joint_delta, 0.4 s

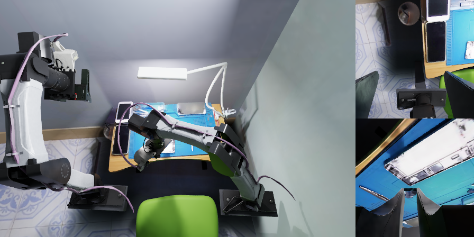R joints 64 125 107 -72 0 -80, 211 48 70, 1 -1 -100, 59 81 -1, 15. L joints 11 85 110 -87 6 10, 274 351 307, 48 -1 -88, 0 -100 1, 87. Camera -106 -11 845, 50 1 -87, 4 -100 1

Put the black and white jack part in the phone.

R513535478549495525485
